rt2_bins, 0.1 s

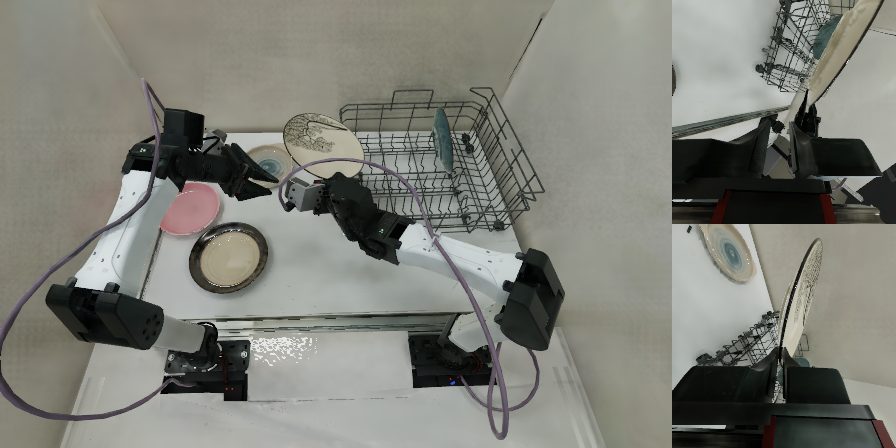R 350 -21 280, 89 37 -26, 37 -24 90, 5. L 314 132 305, 40 -65 -65, 39 -52 76, 30. Camera -116 0 857, 51 -3 -86, -3 -100 1

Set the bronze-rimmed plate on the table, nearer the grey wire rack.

0 131 124 132 135 130 129 255 122 134 125 126 127 129 163
